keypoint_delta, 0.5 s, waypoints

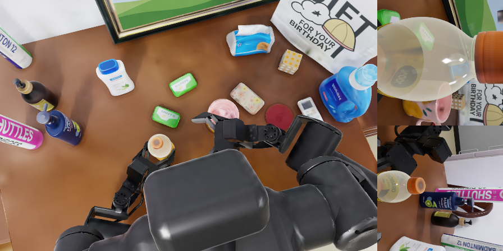R 6 829 134, -91 42 2, 2 0 100, 95. L -75 970 137, 51 37 78, 84 0 -55, 55. Camera 1060, 0 98 21, 100 0 0

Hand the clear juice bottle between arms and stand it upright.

R503499500500502495500502504 L502519499523501484473501515
